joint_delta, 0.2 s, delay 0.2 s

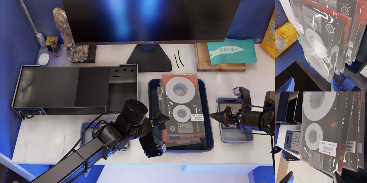R joints -24 84 71 -57 -52 -8, 336 -294 212, 47 65 -59, 10 -71 -70, 48. L joints -45 106 90 -20 6 129, 347 -108 212, 41 -69 -60, 16 70 -70, 45. Camera -7 3 1005, 51 -5 -86, -11 -99 0

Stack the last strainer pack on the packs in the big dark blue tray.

R498501506501516495501 L503499505488486497501
